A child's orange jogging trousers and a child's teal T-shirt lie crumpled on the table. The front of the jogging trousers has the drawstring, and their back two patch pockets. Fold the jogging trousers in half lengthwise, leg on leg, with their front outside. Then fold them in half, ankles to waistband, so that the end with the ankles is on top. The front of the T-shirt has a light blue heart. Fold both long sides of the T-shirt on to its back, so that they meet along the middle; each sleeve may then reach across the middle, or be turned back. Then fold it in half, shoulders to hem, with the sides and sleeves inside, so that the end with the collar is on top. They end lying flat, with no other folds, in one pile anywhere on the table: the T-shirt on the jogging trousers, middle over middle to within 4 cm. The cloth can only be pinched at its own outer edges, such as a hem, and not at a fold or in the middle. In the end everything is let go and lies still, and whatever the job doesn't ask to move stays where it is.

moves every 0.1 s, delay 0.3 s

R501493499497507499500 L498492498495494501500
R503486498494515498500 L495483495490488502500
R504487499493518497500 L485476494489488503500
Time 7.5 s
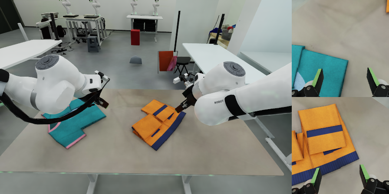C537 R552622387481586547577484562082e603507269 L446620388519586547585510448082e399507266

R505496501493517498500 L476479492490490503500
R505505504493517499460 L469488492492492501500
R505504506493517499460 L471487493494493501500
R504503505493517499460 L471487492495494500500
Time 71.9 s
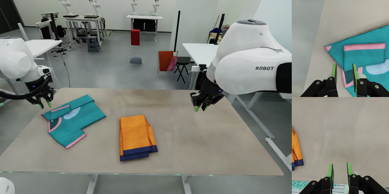C537 R563601361497598517598500517033e614512244 L371629389500600499592500540031e395509286

L501506500
L501506500
L500507501
L500507501
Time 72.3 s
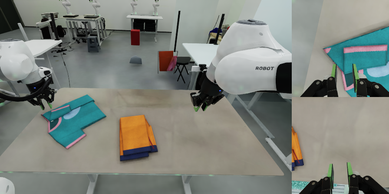C537 R563601361497598517598500517033e614512244 L371632389500600500592500539031e395509287

L501506501
L501506501
L501507501
L500507501
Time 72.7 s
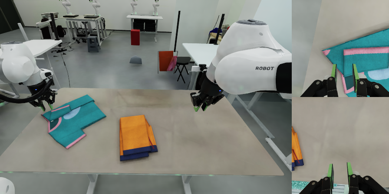C537 R563601361497598517598500517033e614512244 L371634389500600500592500539031e395510289

L501507501
L501506501
L501506500
L500506500
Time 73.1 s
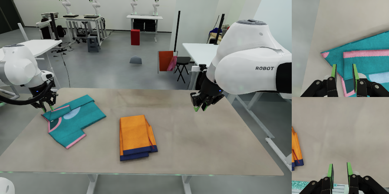C537 R563601361497598517598500517033e614512244 L371637390500600500592500539031e394510291

L500506500
L500507501
L500508501
L500507500
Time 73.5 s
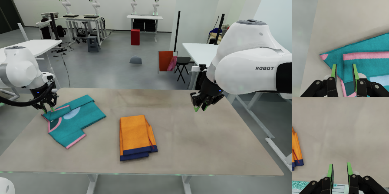C537 R563601361497598517598500517033e614512244 L371639390500600500592500539031e394511292

L500507500
L500507500
L500508500
L500500500
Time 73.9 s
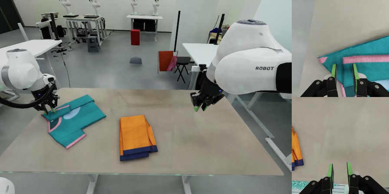C537 R563601361497598517598500517033e614512244 L371642390500600500592500539031e394511294

L500500500
hold
hold
hold
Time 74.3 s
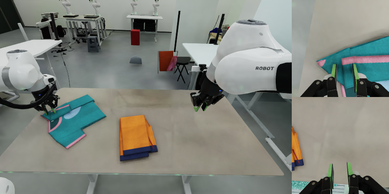C537 R563601361497598517598500517033e614512244 L371642390500600500592500539031e394511294

hold
L500501500500500500469
L500502500500500500469
L500502499500500500472
L499502498500500500481
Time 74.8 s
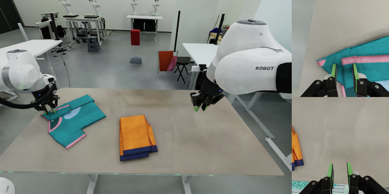C537 R563601361497598517598500517033e614512244 L371642390500600500592500539028e394511294

L500503498500500500485
L500503498500500500488
L500502498500500500488
L500502498500500500488
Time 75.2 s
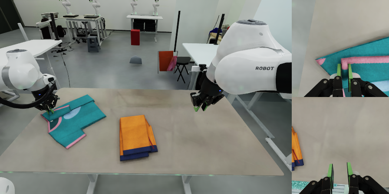C537 R563601361497598517598500517033e614512244 L371642391500600501592500539012e394511294

L500502498
L500502498
L500502498
L500502498
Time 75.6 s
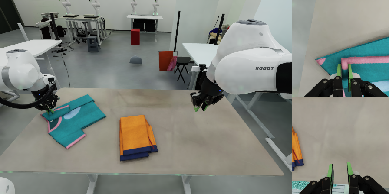C537 R563601361497598517598500517033e614512244 L371642391500600501592500539012e394511293

L500502498
L501502498
L507489500501498500490
L513475501503496500490
L517463502505495499490
L510475499503497499490
L509480500502497500490
L512476503503496500490
L516463504505495500490
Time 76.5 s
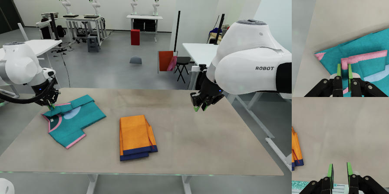C537 R563601361497598517598500517033e614512244 L375631391501600506590497544012e396509286

L509474499503497500490
L509479500502497500490
L513476503503496500490
L518464504505495500490
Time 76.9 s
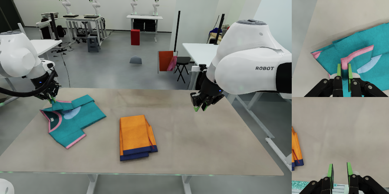C537 R563601361497598517598500517033e614512244 L380620393501599510587494548012e397508278

L511475499503496500490
L509480500502496500490
L512477503503495500490
L518465504505495501490
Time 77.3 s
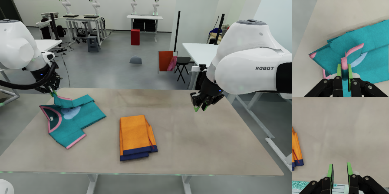C537 R563601361497598517598500517033e614512244 L386610394501599515584491553012e398507272

L512476500503497501490
L511480501503497501490
L514476504504495500490
L520465504505494500490
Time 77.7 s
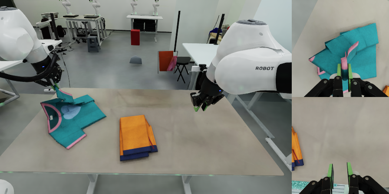C537 R563601361497598517598500517033e614512244 L391600395499598520581489557012e400507266

L512477499502496501490
R498499506503496500512 L510481501502496501490
R496497512506492500512 L514477504504495501490
R495497515507490500510 L520466505505494501490
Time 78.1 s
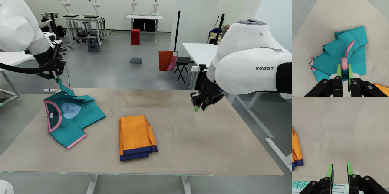C537 R563601361497598517598500517033e614512244 L397590396498597525577486562012e401507262

R497500509504494500500 L512478500503496501490
R497499510504494500500 L511480502503496501490
R496498513506492500500 L514477504504495501490
R495497516507491501500 L521466504505494501490
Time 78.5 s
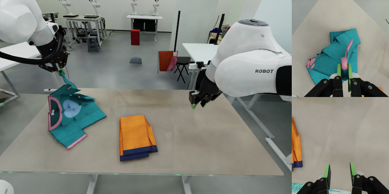C537 R561600365495597524596498528045e614512244 L403580398495595530573483566012e402508259

R497500510504494500500 L512478500503495501490
R497499510504494501500 L510481502503495501490
R495498512506492501500 L515477504504494501490
R495498515507490501500 L522467505505494502490
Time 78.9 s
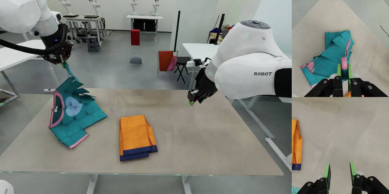C537 R559599370491595531593496538045e615511245 L410570400493594534569480570012e404508257

R497500509504494500500 L512478501502496502490
R496498510504494501500 L510481502503496502490
R495497513505492502500 L515477504504494501490
R495498516506490502500 L524468505505493502490
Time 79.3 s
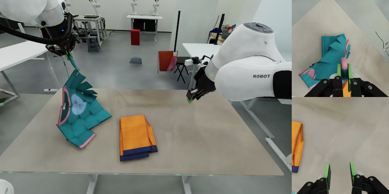C537 R558598375487592537588494547045e616511247 L416561401489592538564477573012e406508257

R497500510503494501500 L514479503503495502490
R496498509504494502500 L512482505503495502490
R494497511505491502500 L516479505504494501490
R494498515506490503500 L524469505505493502490
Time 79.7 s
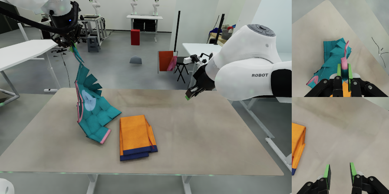C537 R556597380481589541582492556045e617510250 L424552402484589542559474576012e407508258

R496500510503494502500 L514479502503495502490
R496498510504494503500 L513482505503495502490
R495496511505491503500 L518479506504493502490
R495497515506490504500 L526471506505492503490
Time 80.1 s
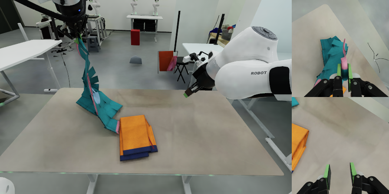C537 R554596384474586544576490564045e619510254 L431543404479587546554471579012e409508261

R496500509503494502500 L516480503503494502490
R496498510503494502500 L514483505503495502490
R494496512505492503500 L519480506504493502490
R495496516506490504500 L529472505506492503490
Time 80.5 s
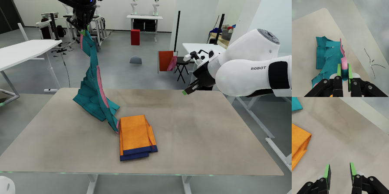C537 R553595388465582546569488572045e622509258 L439535406473584548547468582012e411508266

R497500510503494502500 L517481503503494502490
R496498509503494503500 L514482505503494502490
R495496512504491503500 L519479506504493502490
R495497514505490505500 L527474505505492503490
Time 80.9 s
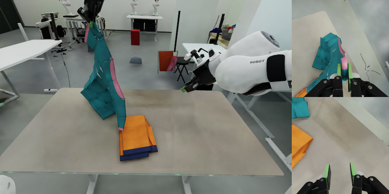C537 R551594392457577547561486578045e626510264 L447528408467580550541465584012e412508275

R497498511503494503500 L517482503503494502490
R496499508502495503500 L513485504503495502490
R496498507502495502500 L512485503503496502490
R497498508502495502500 L515485501503496502490
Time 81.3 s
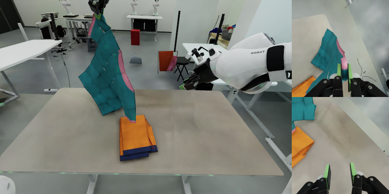C537 R549593397449573546553485584045e629510270 L455521410460577550535462586012e413510286

R498498506502496502500 L510488502502496501490
R498498504502497502500 L507490502502497501490
R499498504502498502500 L506491500
R499498503501498501500 L506492500502498500490
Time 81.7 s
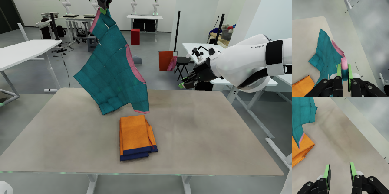C537 R548592399444570544547484586045e632511273 L460517411456574551531460586012e415513296

R499499503501498501500 L505492500502497500490
R499498504501498501500 L506492501
R499499503501498501500 L505492501501498501490
R499499502 L502493500
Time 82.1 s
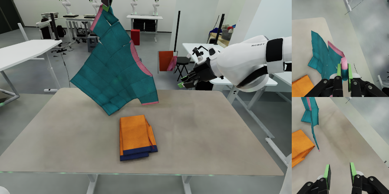C537 R548592400442569544545483588045e634512276 L462514412454573551529459586012e418516301

L501496499
L500497499
L499497499
L499497499
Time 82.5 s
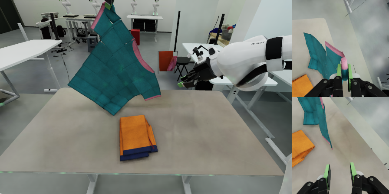C537 R547592401441568543544483588045e634512277 L464513412453573550528459587012e421518304

L499497499
hold
hold
hold
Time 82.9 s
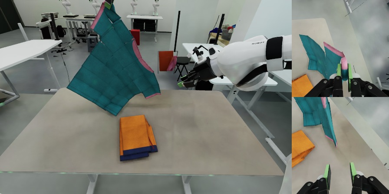C537 R547592401440568543544482588045e634512277 L463512412453572550528458586012e421518304

hold
hold
hold
hold
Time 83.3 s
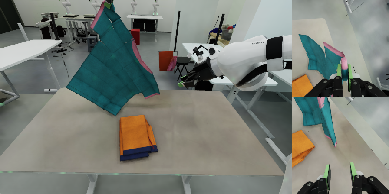C537 R547592401440568543544482588045e634512277 L463512412453572550528458586012e421518304

hold
hold
hold
hold
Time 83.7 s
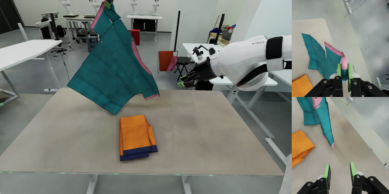C537 R547592401440568543544482588045e634512277 L463512412453572550528458586012e421518304

hold
hold
hold
hold
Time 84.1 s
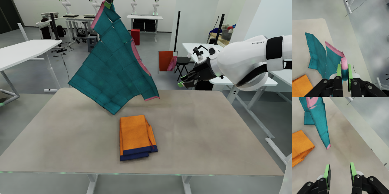C537 R547592401440568543544482588045e634512277 L463512412453572550528458586012e421518304

hold
hold
hold
hold
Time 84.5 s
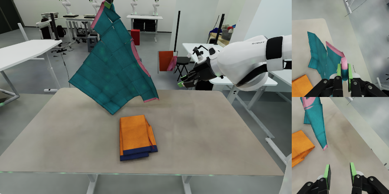C537 R547592401440568543544482588045e634512277 L463512412453572550528458586012e421518304

hold
hold
hold
hold
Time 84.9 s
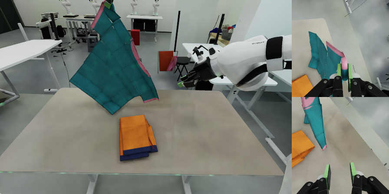C537 R547592401440568543544482588045e634512277 L463512412453572550528458586012e421518304

hold
hold
hold
hold
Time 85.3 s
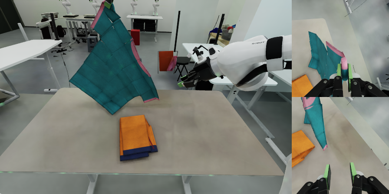C537 R547592401440568543544482588045e634512277 L463512412453572550528458586012e421518304

hold
hold
hold
hold
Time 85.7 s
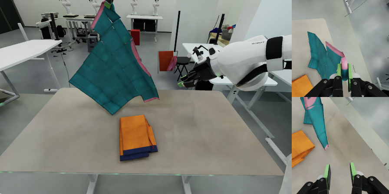C537 R547592401440568543544482588045e634512277 L463512412453572550528458586012e421518304

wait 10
Re500500501
R499499500e500500500
Re499500500
R499498500500501498500e497499499
R498497500499502497500e496498497
R498497500499503497500e494498497
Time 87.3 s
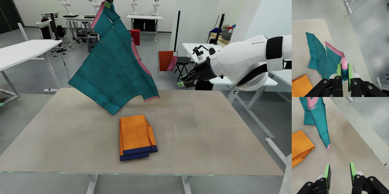C537 R547591401440568543544482588045e634512277 L463512412453572550528458586012e421518304

R498498500499503497500e493497497
R498498499499504496500e492497496
R497497499499505496500e492497495
R497497499500505495500e491497495
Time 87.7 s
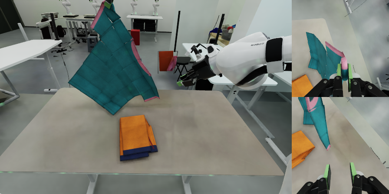C537 R546590401443570544546482587045e633512276 L463512412453572550528458586012e421518304

R497498500500505495500e490497495
R496498499500506495500e489496495
R496499499500506495500e489496496
R496499499500507495500e489497495
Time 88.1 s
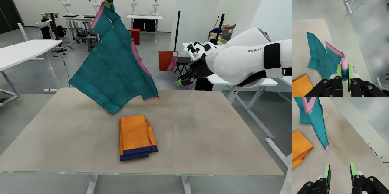C537 R545589400450573547550480584045e630511274 L463512412453572550528458586012e421518304

R496499499500507495500e488497496
R495500499501507495500e487497496
R495501498502508495500e487497496
R495502498502509495500e487497496
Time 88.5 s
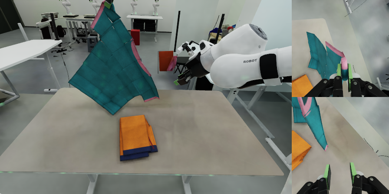C537 R543588399459576551556477580045e626509272 L463512412453572550528458586012e421518304

R494503498503509495500e486497496
R494504498503508496500e486497497
R494504499504508496500e486497498
R494504499504508497500e486498498
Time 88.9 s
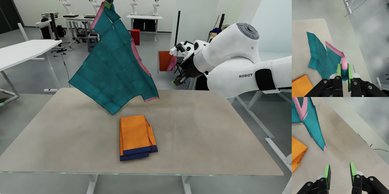C537 R540588398470577556563471573045e622508271 L463512412453572550528458586012e421518304

R494505499505508497500e486498499
R494507498505508497500e486498499
R494507499505508498500e486498500
R493507499505507499500e486498500
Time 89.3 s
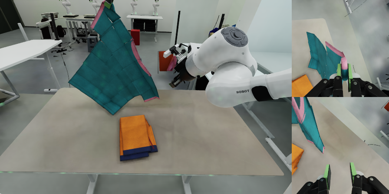C537 R538590397479575563569465564045e617507270 L463512412453572550528458586012e421518304

R493508499506506500500e486499501
R494509498506506500500e486499501
R493509498506505501500e487499501
R493510498506505501500e487499502
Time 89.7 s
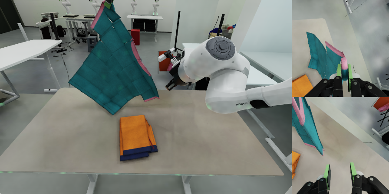C537 R535593396487570570574460554045e612507270 L463512412453572550528458586012e421518304

R493510498506504502500e487500503
R493510498506503502500e488500503
R492509499506503503500e489500503
R492510499505502504500e489500504
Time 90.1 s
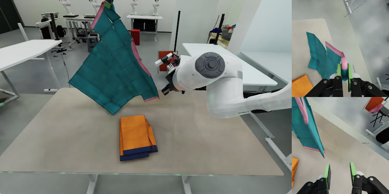C537 R533596395491564576578457545045e607507270 L463512412453572550528458586012e421518304

R492511498505502504500e489500504
R493510498504501504500e490500504
R493510497504500504500e491500504
R493510498503500504500e492500504
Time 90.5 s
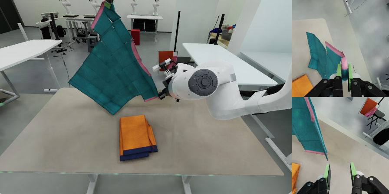C537 R530599395491558581582458539045e603507271 L463512412453572550528458586012e421518304

R493510498503500504500e492500504
R493509498503500504500e493500504
R494508498502499504500e494500504
R495508497501499504500e494500504
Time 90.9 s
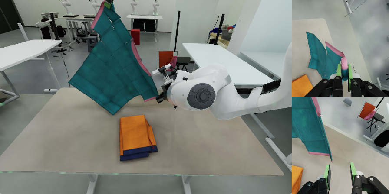C537 R527603393489553584584460537045e600507272 L463512412453572550528458586012e421518304

R495508497501499504500e494501503
R494507498501499504500e495501504
R495507498501499503500e496500504
R496506499501499502500e496500504
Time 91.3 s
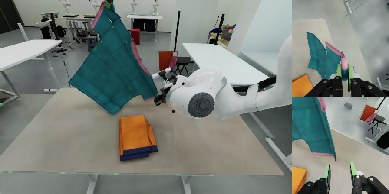C537 R525605392485550585586464536045e598507273 L463512412453572550528458586012e421518304

R497505498500499502500e497500502
R498505499e497500502
R499504499e498500502
R498503499e499500502
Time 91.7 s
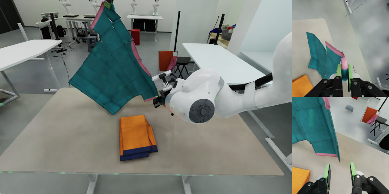C537 R524607392483548586587467536045e597507274 L463512412453572550528458586012e421518304

R499502499
R499502499
R499503499
R499502499
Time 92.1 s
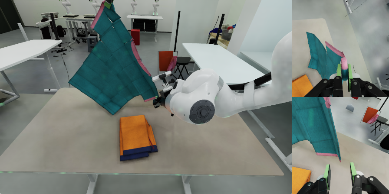C537 R524607392482548586587467537045e597507274 L463512412453572550528458586012e421518304

hold
hold
hold
hold
